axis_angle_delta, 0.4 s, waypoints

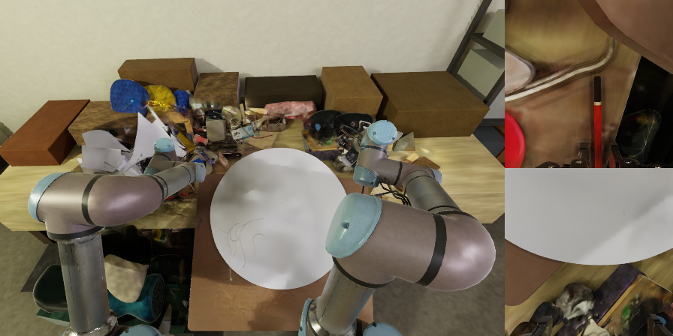R 656 -370 574, 58 0 -82, 60 68 42, 87. L 651 389 346, -1 8 -100, -96 -27 -1, 21. Camera -117 -4 1304, 70 2 -72, 0 -100 -3

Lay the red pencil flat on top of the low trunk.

right position: 0.0 0.0 0.0; gripper: 8.8
left position: -0.1 0.0 -0.8; rotation: 0.31 -0.93 0.21 0.1; gripper: 2.1
